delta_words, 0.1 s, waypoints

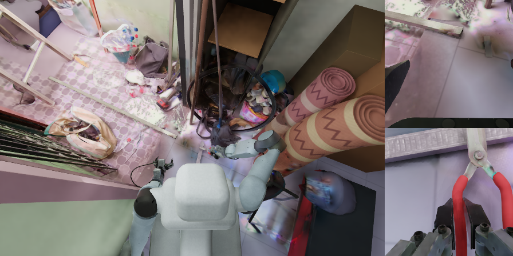R 170 1530 333, -39 91 14, 34 0 94, 12. L -187 1362 273, 11 61 79, 99 -2 -12, 101. Camera 1643, 1 94 35, 100 -1 0

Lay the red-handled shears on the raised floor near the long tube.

R left 85 cw 1 tipleft 1 close 12
